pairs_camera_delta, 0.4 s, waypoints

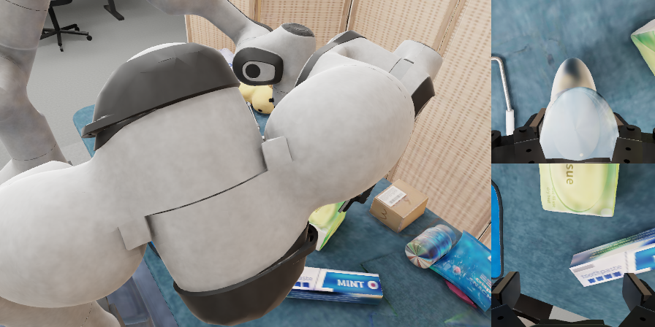R 165 68 719, -42 80 44, 75 58 -33, 85. L 104 -27 913, -1 77 64, 27 62 -74, 43. Camera 698, 0 -76 -65

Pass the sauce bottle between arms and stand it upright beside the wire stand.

R: position x=+18 y=+1 z=-8 rotation rx=-2.2 ry=+1.5 rz=-2.7 | L: position x=+10 y=+11 z=+3 rotation rx=+0.9 ry=+1.8 rz=+0.1 grip=-40
